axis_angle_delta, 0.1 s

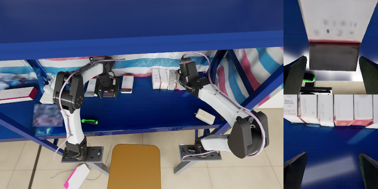R 336 -222 166, 76 1 -64, 1 -100 1, 87. L 334 201 56, 4 2 -100, -1 -100 -2, 87. Camera -194 -6 848, 56 0 -83, -1 -100 -1

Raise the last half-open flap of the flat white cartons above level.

right position: 0.0 0.0 0.0; gripper: 8.7
left position: 0.2 0.1 2.3; rotation: -0.04 -1.00 0.06 10.7; gripper: 8.7
